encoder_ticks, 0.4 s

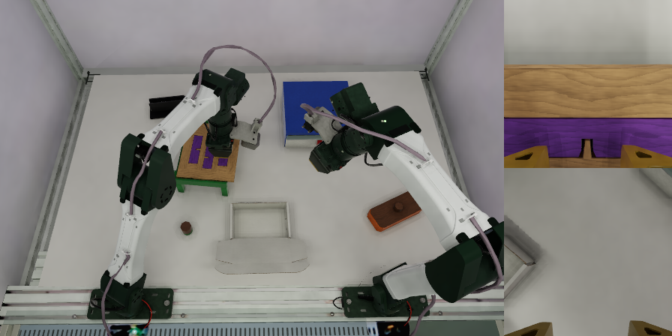R joints 24 81 82 -67 -8 -16, 282 -153 217, 32 29 -90, 67 -74 0, 32. L joints -30 130 123 -82 -1 66, 386 87 99, 1 0 -100, -99 10 -1, 31. Camera -168 6 954, 50 0 -87, -1 -100 -1
2324,2967,2976,1291,1961,1871,32,1707,3531,3443,1115,2042,2797,31

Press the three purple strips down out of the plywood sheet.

2324,2967,2976,1291,1961,1871,30,1707,3525,3398,1155,2044,2797,31
